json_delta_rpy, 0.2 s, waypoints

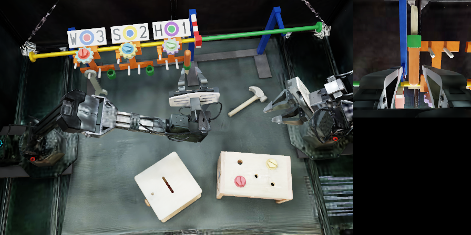R -20 -241 260, -8 77 -63, -43 -59 -68, 37. L 170 -36 198, 99 5 -16, -5 100 -1, 31. Camera -309 23 1003, 37 -1 -93, -6 -100 -2

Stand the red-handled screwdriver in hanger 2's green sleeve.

{"right": {"position": {"x": -0.1, "y": -0.1, "z": -0.3}, "rotation": {"roll": -0.1, "pitch": 0.0, "yaw": 0.0}, "grip": 0.59}, "left": {"position": {"x": 17.6, "y": 3.4, "z": -7.2}, "rotation": {"roll": -0.5, "pitch": 0.1, "yaw": 0.1}, "grip": 0.52}}
